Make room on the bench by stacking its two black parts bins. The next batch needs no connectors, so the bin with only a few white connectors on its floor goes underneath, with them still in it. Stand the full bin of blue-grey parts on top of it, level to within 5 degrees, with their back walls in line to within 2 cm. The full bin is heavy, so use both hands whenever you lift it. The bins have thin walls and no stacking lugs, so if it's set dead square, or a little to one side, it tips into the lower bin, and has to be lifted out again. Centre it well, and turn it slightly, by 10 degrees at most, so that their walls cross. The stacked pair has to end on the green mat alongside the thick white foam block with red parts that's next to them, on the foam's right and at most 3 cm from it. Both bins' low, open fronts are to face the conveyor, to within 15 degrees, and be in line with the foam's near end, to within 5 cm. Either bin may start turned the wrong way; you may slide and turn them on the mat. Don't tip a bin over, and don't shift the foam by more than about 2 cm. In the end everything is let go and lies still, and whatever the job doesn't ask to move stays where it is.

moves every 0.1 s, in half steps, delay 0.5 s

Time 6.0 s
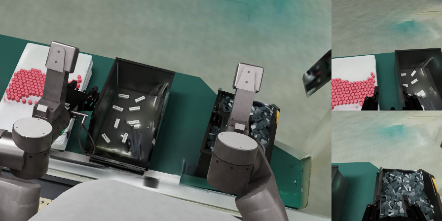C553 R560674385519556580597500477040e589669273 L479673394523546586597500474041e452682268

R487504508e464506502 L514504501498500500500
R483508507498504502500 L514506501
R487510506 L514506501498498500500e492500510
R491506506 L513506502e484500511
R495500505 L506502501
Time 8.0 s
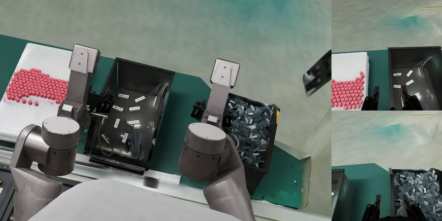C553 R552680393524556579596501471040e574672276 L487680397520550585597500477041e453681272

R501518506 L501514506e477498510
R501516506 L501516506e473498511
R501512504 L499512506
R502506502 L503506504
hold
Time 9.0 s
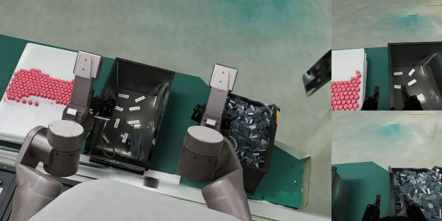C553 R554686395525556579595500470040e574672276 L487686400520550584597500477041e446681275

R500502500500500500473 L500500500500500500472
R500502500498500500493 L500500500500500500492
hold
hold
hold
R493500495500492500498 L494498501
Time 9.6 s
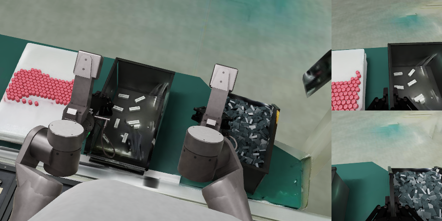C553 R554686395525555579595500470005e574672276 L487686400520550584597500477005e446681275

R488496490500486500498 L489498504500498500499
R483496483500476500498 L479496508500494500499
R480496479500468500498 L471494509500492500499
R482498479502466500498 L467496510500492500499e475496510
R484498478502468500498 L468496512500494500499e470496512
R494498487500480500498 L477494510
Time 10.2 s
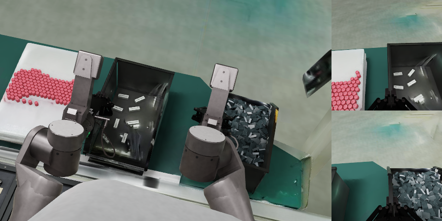C553 R553686395522556580596500473003e576672275 L487686400520550584597500477002e446681275

R494498489500482500498 L485498507502496500499
R490498488500480500498 L481498507
R489498486500478498498 L477498508e483498505
R489500486500480498498 L477500506500496500499e479496508
R491502485502480500498 L475500508500494502499
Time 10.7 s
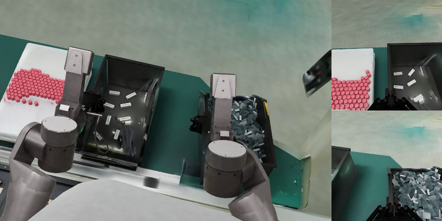C553 R548686391502556583600500498003e588670271 L482686402516551585598500481002e443681277

R491502485502480500498 L481500507
R494502489500484500498 L485500505
R497502494500492498498 L487500504
L488500502
L490500502
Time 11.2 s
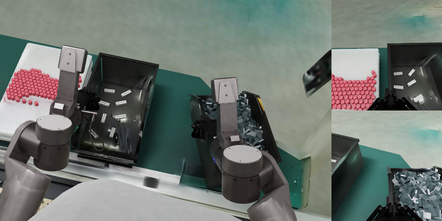C553 R546686388487556582599500516003e597667268 L479686403514550585599500484002e440680277

L490500502
L490500502
L494500501
hold
hold
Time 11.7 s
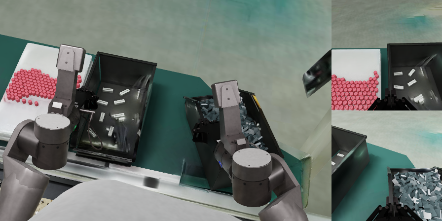C553 R545686386480556581597500524003e602664267 L478686403514550585599500484002e439680278

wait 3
L498500500500498500539
L498500500500498500539
L504500499500500498530
L504500499500500500511
hold
hold
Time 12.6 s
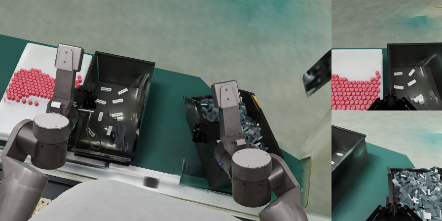C553 R545686386480556581597500524003e602664267 L476686404513550586599500485006e439680278

hold
hold
R499498494500494500498 L507472493500504500500
R498496490500488500498 L512444486500508500500
R502496489500488500498 L514422485504508497500
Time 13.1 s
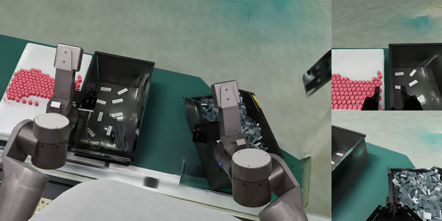C553 R545686386480556581597500525003e602664267 L476686404512550586599500486039e440680278

R503496483500478500498 L535444492504518497500
R504496477500468500498 L560468495502530500500
R510496486502480498498 L540488499502522502500e456486526
R512496488502482498498 L545496500502524502500e450482529
R509496482502472500498 L561500499500532502500
R515496479502466500498 L575498497500538502500
R519496480504466497498 L573498499502538502500
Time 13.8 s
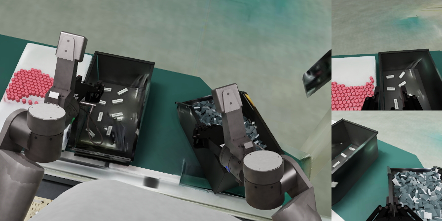C553 R543686382466556576592501540003e608660265 L482675401522550584597499475040e438679281

R519496480504466497498 L573500499502538502500
R519496482502466498498 L571500500502538502500
R520496484502466498498 L571498500502538502500
R520496486502466498498 L571500502500536502500
R520496486504464499498 L573500501500536502500
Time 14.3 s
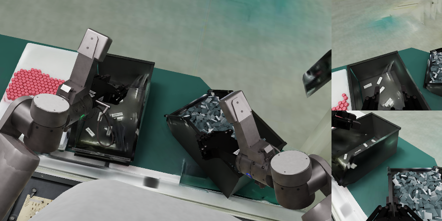C553 R543686375447556564577501563003e618651263 L498674400545549575586499449040e428674290

R520496488504464499498 L573500501502538500500
R519496493502466498498 L569500502502538500500
R517496493502466498498 L567502502500536502500
R517496493504464499498 L571500502502536502500
R517496493504464499498 L575498499502536502500
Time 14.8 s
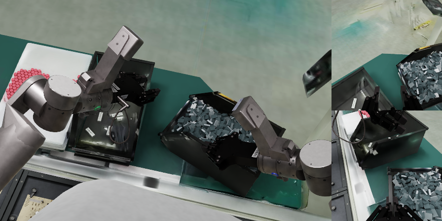C553 R545686368429556542552501585003e622643265 L517674399567548556564499423040e423665302

R516500497502466500498 L573500499500536502500
R516504497502464500498 L573498501500538500500
R511504504502480498498 L572504504500536500500
R506502509e499478516 L566510505500532502500
R503502506e509474506 L545510504500522502500
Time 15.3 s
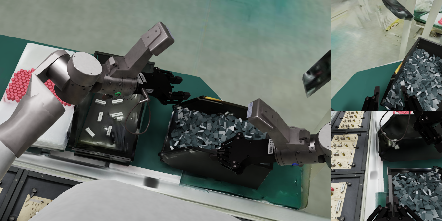C553 R548686363419556519524501597003e620640272 L534674398582547533538500407040e427656315

R507504503 L525520506500508502500
R507502503 L515532503500502502500
R505502505 L514536498500504500500
R505502503 L512530498
R505502503e507476505 L508522501
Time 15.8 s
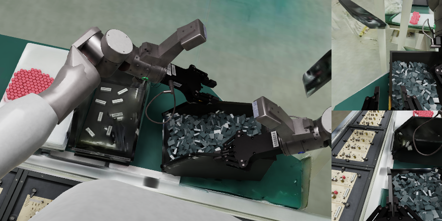C553 R550686362416555501502501600003e615638282 L553675397588547503503500400040e446644327

R503502504e509472506 L508516499
R504502501 L508516499
R504502501 L506516499500502502500
R504502501 L506516499
L506512499
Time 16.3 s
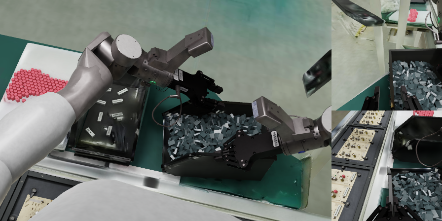C553 R550686362417555501501500600003e616636282 L557681398589546500500500400040e454642328

Re505484503 L504508499
Re505484503 L500504500
hold
hold
hold
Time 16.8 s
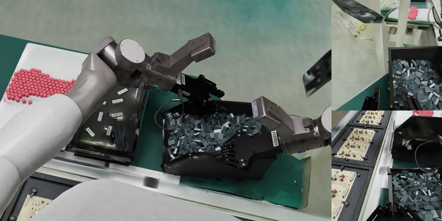C553 R550686362417556501501500600003e617633283 L559684398588547500500500400040e458641328

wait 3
R502502500500500500538 L500500500500502500460
R502502500500500500538 L500500500500502500460
R500498502500500502529 L500500500500500500473
R500498500500500500510 L500500500500500500493
hold
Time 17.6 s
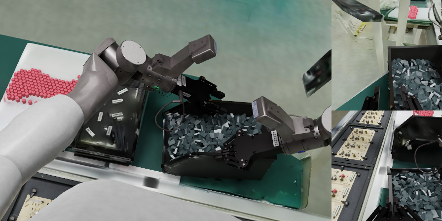C553 R550686362417556501501500600003e617631284 L559685398588547499499500400040e458641328

hold
hold
hold
R506470501500504502500
R515442503500508502500
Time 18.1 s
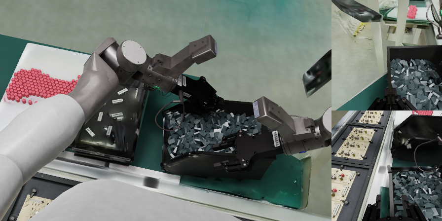C553 R551687362417556501502500600039e617631283 L559685397588547499498500400004e459641328

R518424509502510502500
R511442516505522503500
R506464521505532503500
R504484513503536504500e532486450 L495496505500492500497
R502490512503536504500e528490450 L490494510500486500497
R504494509500536502500 L480494514502478498497
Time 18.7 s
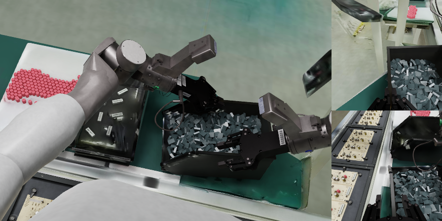C553 R553681362418556503505502600039e620629280 L559685398588547498498500400004e459641328

R500492512501536504500 L476494514502470498497
R500492512503536504500 L473494511500468498498
R500492512503538504500 L477494506499470496498
R500492512501538504500 L477494506499470496498
R498492511501536504500 L475494507500470498498e468534471
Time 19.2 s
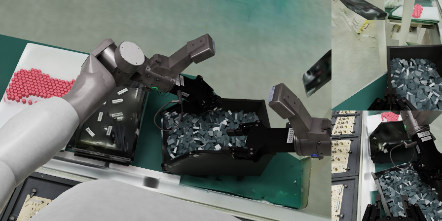C553 R556676367422555529535500594039e627626270 L557685399587548505506500400003e454644327

R498492513503536504500 L474494505500470498498
R498492513503536504500 L474494503502470498497
R498494511503536504500 L476494500502470498498
R498492511502536502500 L475494498500470498498
R496494511502534502500 L475494496500468498498
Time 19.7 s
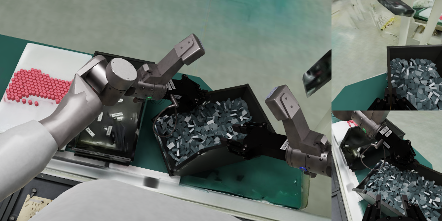C553 R557676371436553556566500575039e630626261 L550685404582548530534500406003e443654320

R492492514503534504500e486536511 L477494494499468496498
R494494513503536504500e480542516 L478496490499470496498
R494494513503536506500 L478496490499470496498
R492494512503536504500 L478496488500468498498
R492492514503536504500 L478496488502468498498
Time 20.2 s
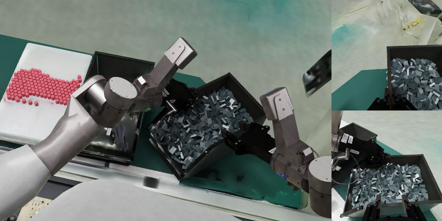C553 R560675375459552575588499548039e630629259 L543685405570548552559501419003e441663312

R490492514503534506500 L479496485502468498498
R495492515503536504500 L479496485500468498498
R497494517503538504500 L481500483499468496498
R493494518503536504500 L478502481499468496498
R497502517503536504500e432554541 L488502488500482498498e510504488
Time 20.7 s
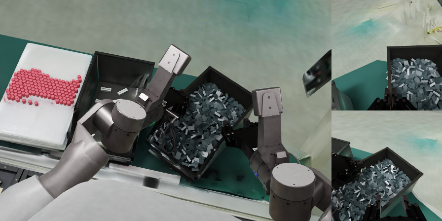C553 R562675379488550586599498515039e625638264 L536685404553548570580501440003e446671301

R497506519503538504500e423556538 L499502494e488496510
R499526516501524504500
R497532515501510504500
R504532509
R499526506500504502500 Le484494515
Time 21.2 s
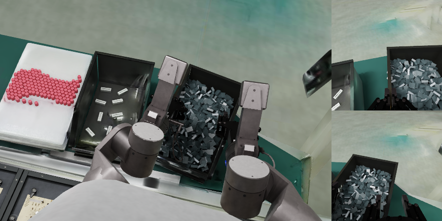C553 R562674382514548587599498485039e615647275 L530685401533547582593501462003e456676291

R501520506e480524491 Le481494518
R501516506e480526489
R501518504498504502500
R503516504
R501512506 Le483492517
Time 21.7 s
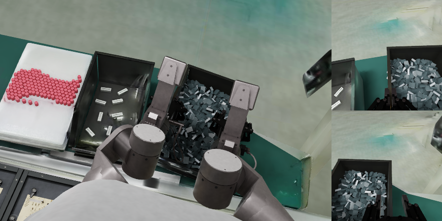C553 R563680386529547584594500467039e603655279 L530685400531547583593500465003e454676292

R503512506 Le481492520
R501506504e486516492
Re486516492
R500504498
hold
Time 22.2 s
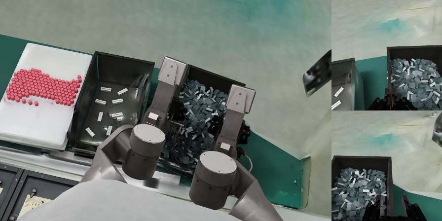C553 R563684387531547583594499465039e600659278 L530685400531547583593501464003e453675294

hold
hold
hold
hold
hold
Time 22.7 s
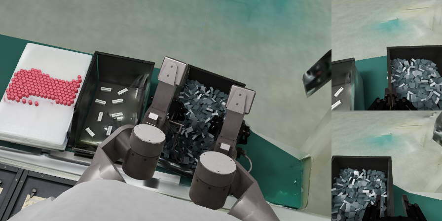C553 R564685388531546583594499465039e599661277 L530685400531547583593501464003e451674296

R498502500500502500460
R498502500500502500460
R498502500500500500473
R502500500500500500493
hold
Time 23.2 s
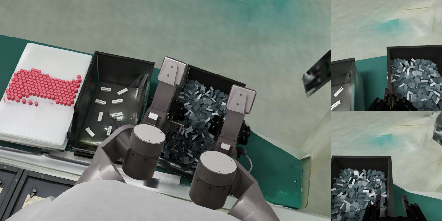C553 R564685388531546583594500465039e599661277 L530685400531547583593501464003e450674296

hold
hold
R502478500 L498476500
R502454500 L496454501
R499414504 L495416505
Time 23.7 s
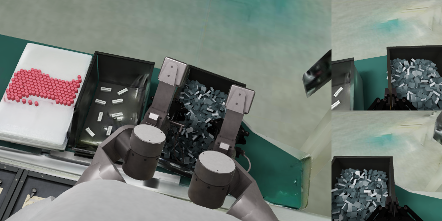C553 R563685388531546583594500465003e598661277 L530685400532547583593500464003e451674297

R500382510e481502518 L495380509
R494366513506498501498e434536508 L490366512505496495497
R490374510507498503498 L485370509505496495497e523474539
R462400515505496505498 L455394510503490495497e504480532
R433420522505490505498e400512532 L427410513506486499497
R423452526503488506498 L415444511504484497497
R425474525503488504498 L417468511504484497497
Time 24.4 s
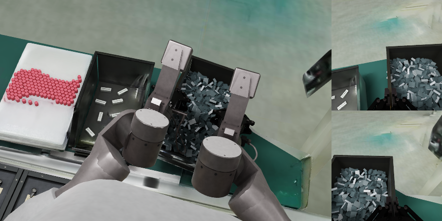C553 R563671387531549582594497466003e595661279 L530672399531549581593501464004e454673299

R433486522502488502498 L424486507504486497497e456502502
R433486522504488499498 L424486507504486497497e448500505
R429486525504488499498 L420484508504486499497
R431484524504488499498 L424484507504486499497
R433486522502488502498 L424486507504486497498
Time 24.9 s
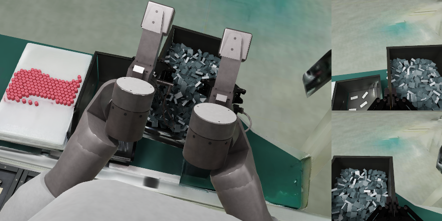C553 R552654390525548584596500472003e575667283 L519654400525548584596501471004e456670303

R431486522502488502498 L424488507504486497498
R435486522504488499498 L428488507502486500497e465500496
R458486514504492499498 L452486504502492500497e470496503
R468484512504494499498 L462484505504494499498
R466484514504494501498 L462484505504492497498
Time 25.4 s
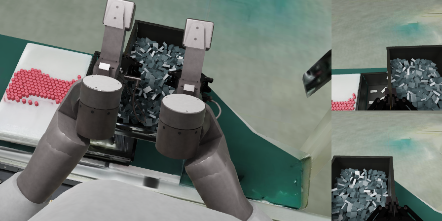C553 R533654396515548586599500483003e569664289 L499654402515548586599501483003e446671301

R466486512502494502498 L460486505504492497498
R472484511 L468486504504494497498
R477484508504496501498 L472486503504494499498
R481484507e504486513 L476486502504496499498
R483486507504496499498e507484515 L478486504504496497498e480494503
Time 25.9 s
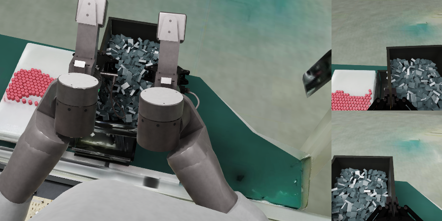C553 R521654400508548587600500491003e565661292 L486654403508549587600501490003e440672300

R483484509 L478486504504496497498e481494505
R483484507 L478484504
R485484507502498502498 L482484503504496499497
R491484506 L488486502
R496486503 L492486501
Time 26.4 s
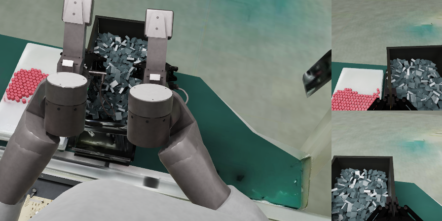C553 R516655401505548588600500495003e564659294 L481655403505548587600501494003e438672299

R498486502 L494486501
R498484502 L494486501
R498486502 L494486501
R498490502 L496490501
R500496502 L496494501
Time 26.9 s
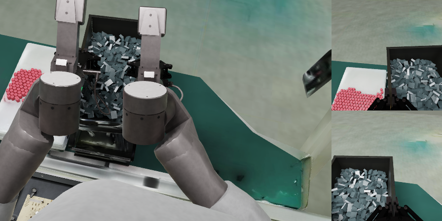C553 R513655402503548588600500496003e563657296 L478654403504548588600501495004e435671299

L498496500
hold
hold
R500506500 L498506502
R498512502 L496512503
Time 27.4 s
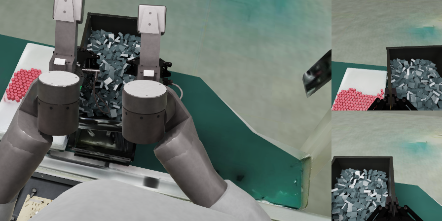C553 R512653402503547588600500497003e563657296 L477653403504547588600500496004e435672299

R498520500 L494518503
R498522500 L496522501
R500522500 L496522501
R500522500e511496504 L496522503
R500520500e513494506 L498518502e478494502
R502512500 L498514500e482494503
R502506498 L498508500
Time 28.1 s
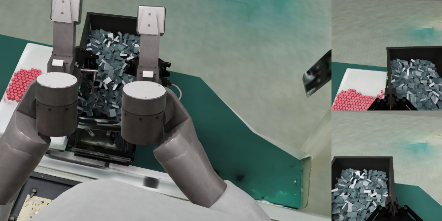C553 R512654403502547588600501497003e563657296 L477654404504546589600499496004e434671298

R502506498 L500508500
R502508498 L500508500
R502508498 L500508500
R502506500 L498508500
R500506500 L498506500
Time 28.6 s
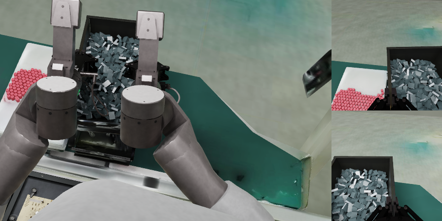C553 R512656403502547588600501497003e565657296 L476656404504546589600499496004e431671298

R500504498 L498506500
R500504500 L498506500
R500504500 L500506500
R500504500 L500506500
R500504500 L498506500
R500504500 L498504500
R500504500 L500504500
L500506500
L500504500
L500504500
R502502498500502500538 L500504500498502500537
R502502498500502500538 L500504500498502500537
R498498500500500500529 L500500498500500500529
R496496501502500500510 L502500498500500500510
R496496501
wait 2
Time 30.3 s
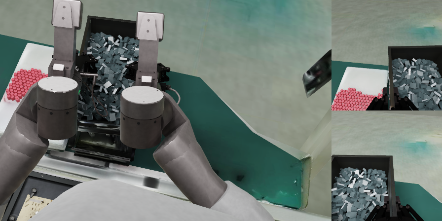C553 R512657403504547588600500496020e565657296 L476657404503547588600500496020e430671298

hold
R503468483504500501500 L497468484504502499500
R504438467508500501500 L494438468508500499500
R511426457518500501500 L485422462520500498500
R517432456526500499500 L482428458526500497500
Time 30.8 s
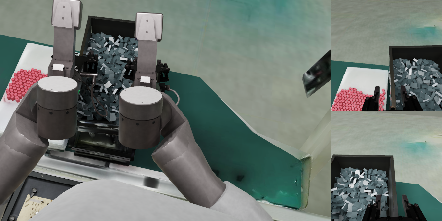C553 R512657403504547588600500496039e565657296 L476657404503547588600501496039e430671298

R521442458528500497500 L474438458528500499500
R519444456528498497500 L477442459528500499500
R512468474516500499500 L485468474516500501500
R504494489e498512488 L498494490
Re492510491
hold
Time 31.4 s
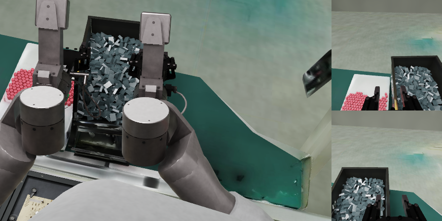C553 R514642395504533594600500495039e568659294 L473642396504534594600500496039e427671295

hold
hold
hold
hold
hold
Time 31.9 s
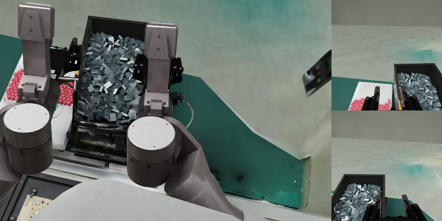C553 R516637390504524597600500495039e572661291 L470636392504524597600500496039e420671291

hold
hold
hold
hold
hold
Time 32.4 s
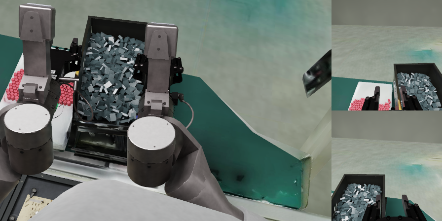C553 R516637390504524597600500495039e572661291 L471637392504524597600500496039e420671291

hold
hold
